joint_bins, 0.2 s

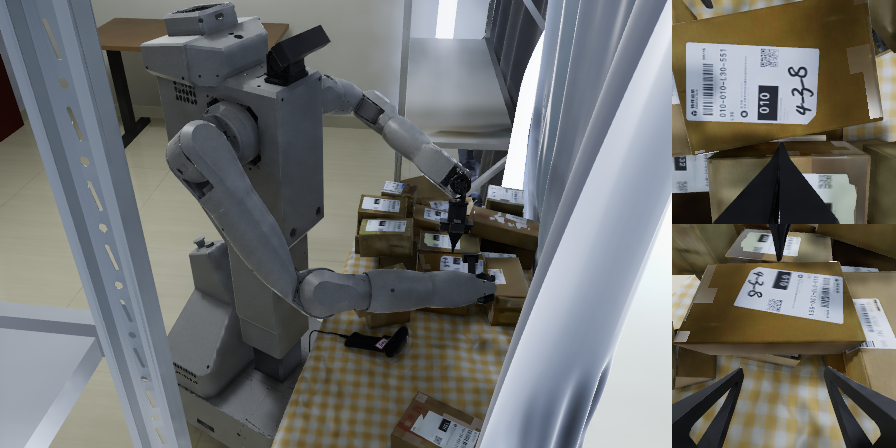R joints -43 -2 61 55 4 -2 74, 522 242 131, -39 63 -67, 85 53 0, 89. L joints -14 65 -9 -106 5 29 58, 423 392 147, 13 -35 -93, -93 -36 0, 0. Torso joints -446. Base. Camera 868 -1020 1225, -44 70 -56, 85 53 0

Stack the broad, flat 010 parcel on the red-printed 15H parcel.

129 130 129 127 129 128 126 252 133 125 122 131 123 128 128 0 128 128 128 128
